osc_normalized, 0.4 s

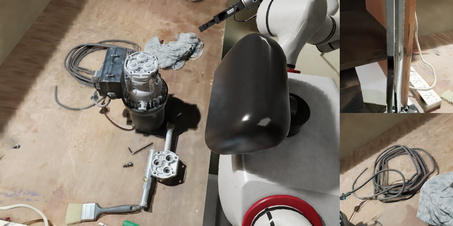R 160 -462 200, 77 17 -61, -18 -87 -47, 38. L 236 417 264, 75 -33 -57, -40 -92 0, 63. Camera 142 238 736, 10 -53 -84, -98 -19 0

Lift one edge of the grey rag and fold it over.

[-0.281, -0.178, -0.256, 0.393, 0.522, -0.435, -0.18, 0.000, 0.000, 0.000, 0.000, 0.000, 0.000, -1.00]
